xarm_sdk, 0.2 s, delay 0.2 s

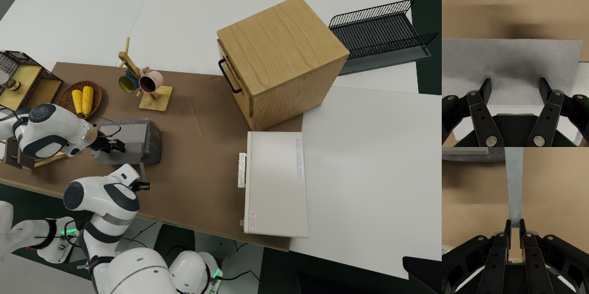R 303 -125 124, 23 5 -97, 19 -98 0, 14. L 423 47 137, 0 -1 -100, -19 98 -1, 71. Camera 255 -583 921, 30 20 -93, 20 -97 -15
right.set_servo_cartesian([303.0, -124.6, 123.9, -179.9, -13.7, 10.8])
right.set_gripper_position(132)
left.set_servo_cartesian([422.9, 46.6, 136.6, -179.5, -0.1, -169.2])
left.set_gripper_position(685)

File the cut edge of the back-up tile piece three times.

right.set_servo_cartesian([296.7, -74.9, 117.9, -179.9, -13.6, 10.4])
right.set_gripper_position(0)
left.set_servo_cartesian([425.6, 46.6, 131.7, -180.0, 0.1, -169.2])
left.set_gripper_position(683)
